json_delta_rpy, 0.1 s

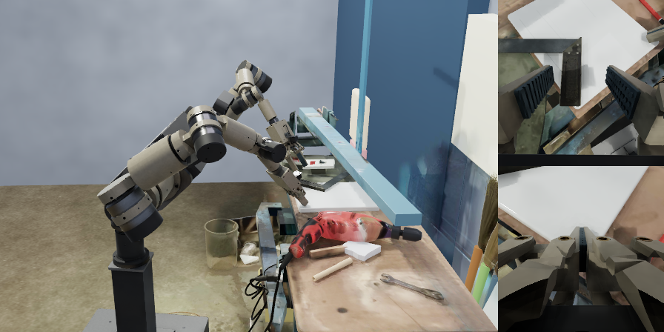R 653 -46 34, 47 45 -76, 69 -72 0, 0. L 632 134 91, 54 -29 -79, -48 -88 0, 57. Base. Camera 693 -1761 782, -12 93 -34, 99 13 0

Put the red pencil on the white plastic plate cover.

{"left": {"position": {"x": -2.2, "y": 0.4, "z": 1.6}, "grip": 0.76}}
